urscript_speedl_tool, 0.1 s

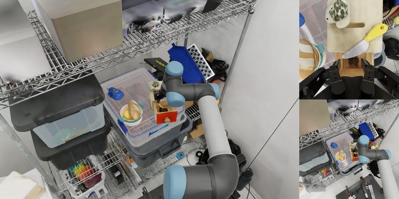R 83 931 827, -10 97 21, 99 7 15, 51. Camera 1318, 0 74 67, 100 -1 0

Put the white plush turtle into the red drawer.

speedl(in_tool([0.130, -0.050, 0.026, -0.12, 0.99, -0.03]), a=5)
rq_move(50)
